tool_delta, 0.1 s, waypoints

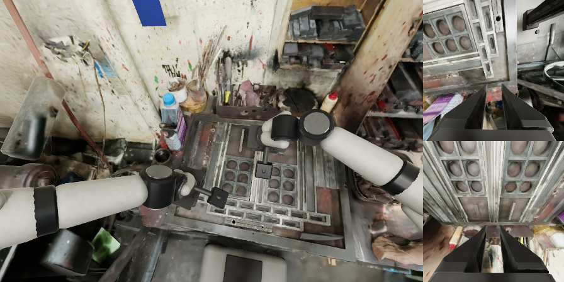R 107 587 320, 6 95 29, -98 0 20, 24. L -118 605 171, 0 100 0, -36 0 -93, 28. Camera 735, -9 86 50, 99 10 0

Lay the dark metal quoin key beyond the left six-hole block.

done
